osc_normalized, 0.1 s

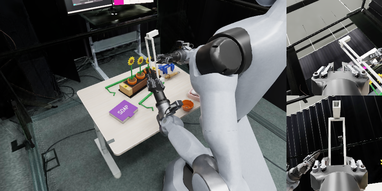R 440 79 289, -7 98 20, 98 11 -18, 56. L 346 179 320, 87 -19 46, 6 -88 -47, 27. Camera -252 611 825, 62 -41 -67, -56 -83 -1

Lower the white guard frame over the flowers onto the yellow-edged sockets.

[-0.009, 0.054, 0.069, 0.119, 0.018, -0.007, 0.66, 0.000, 0.010, 0.003, 0.000, 0.001, 0.004, 0.42]
